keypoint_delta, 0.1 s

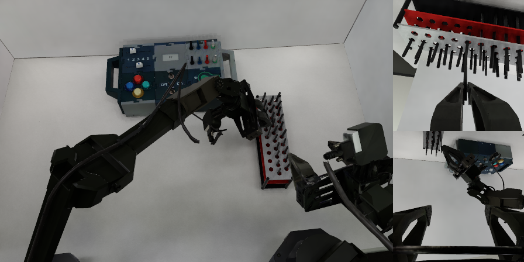R 188 545 218, -30 57 77, -95 -6 -32, 71. L 161 759 390, 68 73 -4, -9 14 99, 3. Camera 931, -2 90 43, 100 2 0

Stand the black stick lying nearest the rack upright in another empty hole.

R500500500500500500500500500 L501516499500500496499501505
